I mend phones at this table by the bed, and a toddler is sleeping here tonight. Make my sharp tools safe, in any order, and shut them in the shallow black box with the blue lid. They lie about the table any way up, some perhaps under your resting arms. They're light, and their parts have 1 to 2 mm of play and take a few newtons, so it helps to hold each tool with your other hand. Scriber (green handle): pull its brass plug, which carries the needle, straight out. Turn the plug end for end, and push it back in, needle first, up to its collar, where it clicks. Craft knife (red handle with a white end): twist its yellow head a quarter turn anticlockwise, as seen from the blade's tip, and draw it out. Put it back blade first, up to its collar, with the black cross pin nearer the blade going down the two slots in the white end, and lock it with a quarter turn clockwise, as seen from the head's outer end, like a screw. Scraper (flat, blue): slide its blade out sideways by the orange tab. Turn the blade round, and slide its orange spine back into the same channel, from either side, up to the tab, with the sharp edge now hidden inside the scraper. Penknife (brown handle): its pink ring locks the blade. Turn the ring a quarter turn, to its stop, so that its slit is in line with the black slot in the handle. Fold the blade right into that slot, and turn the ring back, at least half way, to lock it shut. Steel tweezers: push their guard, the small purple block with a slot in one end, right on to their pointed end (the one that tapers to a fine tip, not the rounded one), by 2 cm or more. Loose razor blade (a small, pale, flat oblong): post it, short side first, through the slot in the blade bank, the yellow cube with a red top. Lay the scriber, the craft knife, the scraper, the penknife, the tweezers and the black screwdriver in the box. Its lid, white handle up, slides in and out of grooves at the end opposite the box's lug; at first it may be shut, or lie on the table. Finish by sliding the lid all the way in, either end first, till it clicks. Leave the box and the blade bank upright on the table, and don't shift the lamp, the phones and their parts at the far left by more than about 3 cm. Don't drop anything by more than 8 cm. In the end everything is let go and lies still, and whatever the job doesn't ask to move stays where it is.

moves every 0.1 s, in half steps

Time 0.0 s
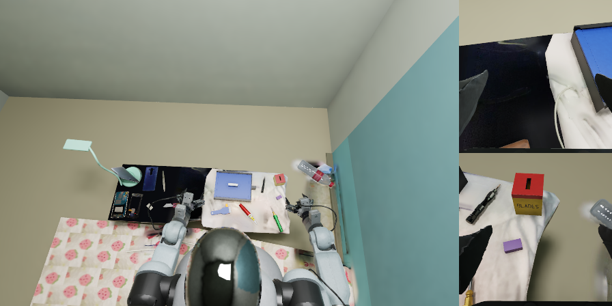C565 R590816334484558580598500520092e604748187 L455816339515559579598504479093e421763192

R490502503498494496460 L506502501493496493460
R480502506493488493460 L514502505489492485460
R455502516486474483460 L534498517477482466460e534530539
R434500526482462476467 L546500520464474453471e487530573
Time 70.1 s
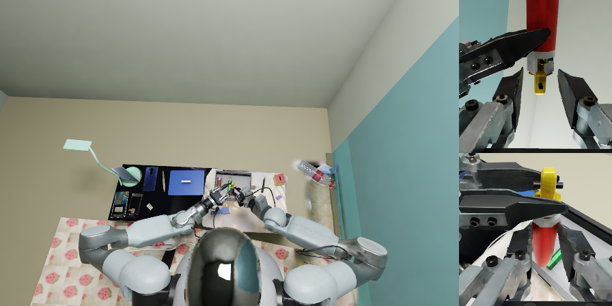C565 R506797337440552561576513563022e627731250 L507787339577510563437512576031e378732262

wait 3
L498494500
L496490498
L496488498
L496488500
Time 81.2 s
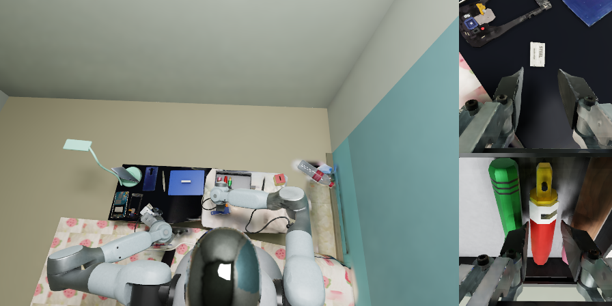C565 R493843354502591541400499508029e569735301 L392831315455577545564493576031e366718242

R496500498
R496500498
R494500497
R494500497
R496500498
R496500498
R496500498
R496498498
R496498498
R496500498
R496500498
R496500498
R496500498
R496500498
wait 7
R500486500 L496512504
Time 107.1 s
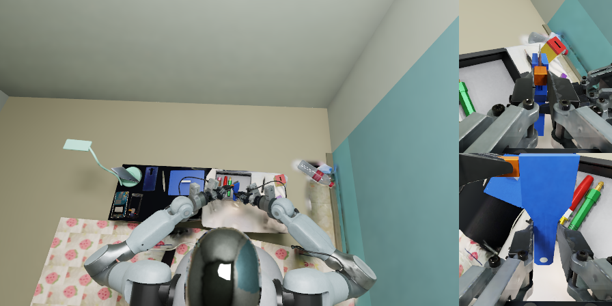C565 R510807333433562541574549547020e619748235 L506793339572551547569454444011e383747243

L481488486
L474482480
R504502502 L468478477e463454489
R504502502 L468476477e461448489
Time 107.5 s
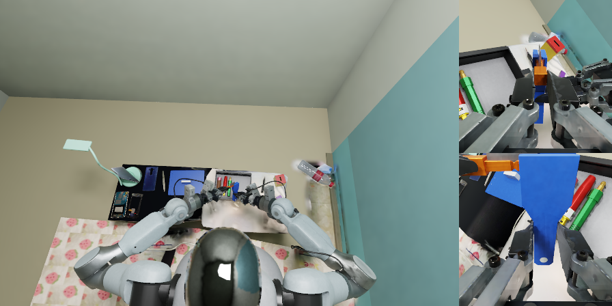C565 R509807333433562541574549547020e619748235 L500789335572551547569454445011e378741241

L474482480
L483488485
L491494493513510507490
L498496496526518516490
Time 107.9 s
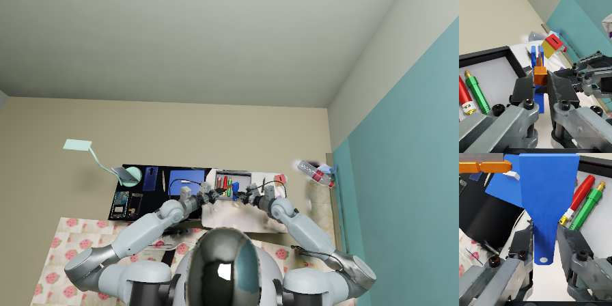C565 R509807333433562541574549547020e619748235 L497787333572551547568460438011e374735241

L498500498547532530490
L498500500566544542490
L498502500577550549490
L498502500583554553490
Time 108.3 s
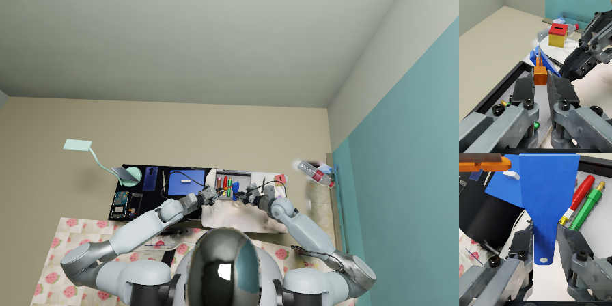C565 R509807333433562541574549547020e619748235 L497787333572549549545519413011e372731245

L496502498583556555490
L496502498583556555490
L496502500583556553490e495484512
L498502498583556553490e497488508
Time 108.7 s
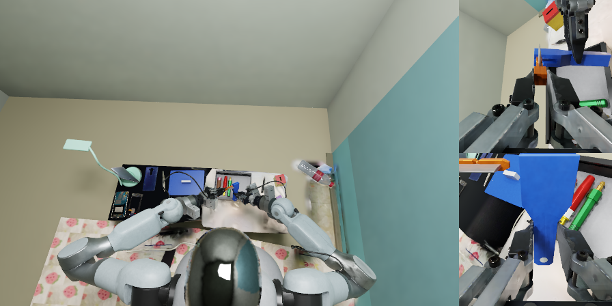C565 R510807333433562541574549547020e619748235 L497787333573547549490578439011e371726249

L496504500583554555490
L496502500583554555490
L498500498583556553490
L500498498583556553490
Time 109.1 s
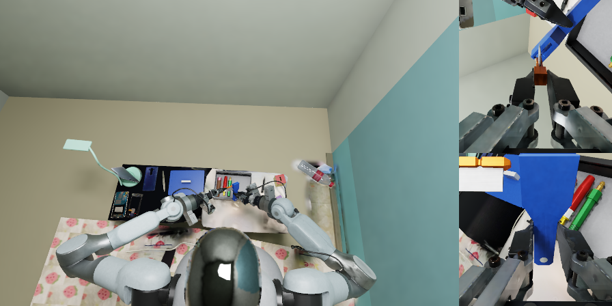C565 R510807333433562541574549547020e619748235 L497787334574547548443582508011e370723252

L500500498575550548490
L500498496566544542490
L498500498545530528490
L500498498526518516490
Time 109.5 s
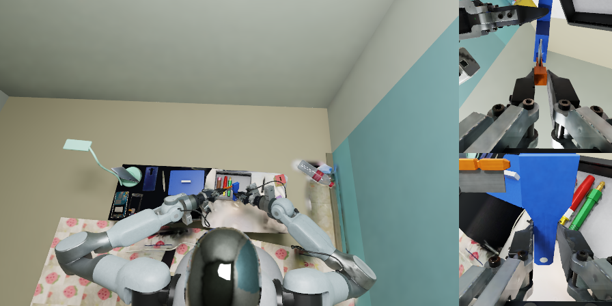C565 R510807333433562541574549547020e619748235 L497787333575546547434552555011e369721253

L498500500511508507490
hold
hold
L496502500
hold
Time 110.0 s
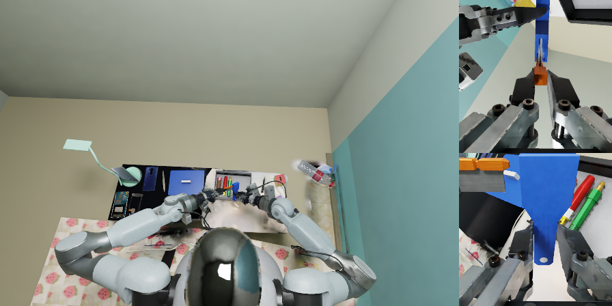C565 R510807333433562541574549547020e619748235 L497787333576546546435549558011e369721254

hold
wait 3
L502504500502500502490
L504506502504502504490
L506506503
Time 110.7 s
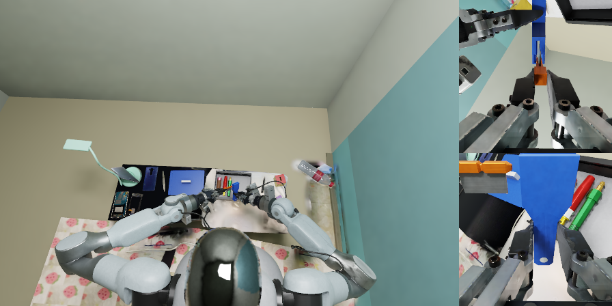C565 R510807333433562541574549547020e619748235 L497788333575547547434547559011e370722254

L506504503502504502490
L509504507
L513506509
L519510512
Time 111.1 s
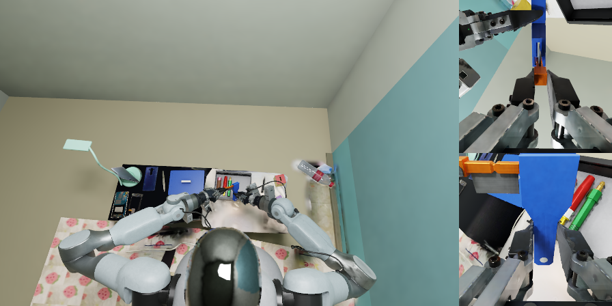C565 R510807333433562541574549547020e619748235 L499789335576547546435546560011e371724256

L521514514
L523516514
L526516516
L521514514
